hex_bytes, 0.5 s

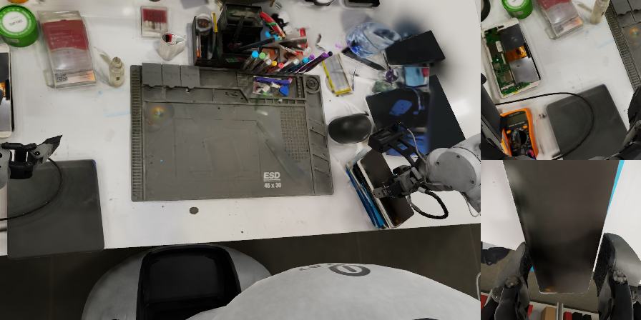R 575 795 159, -1 100 -1, 88 1 48, 64. L -159 631 186, 17 61 77, 98 0 -21, 120. Camera 856, 27 93 23, 96 -28 0

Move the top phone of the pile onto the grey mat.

8A875E66080C7F68149F1800800800800800800000
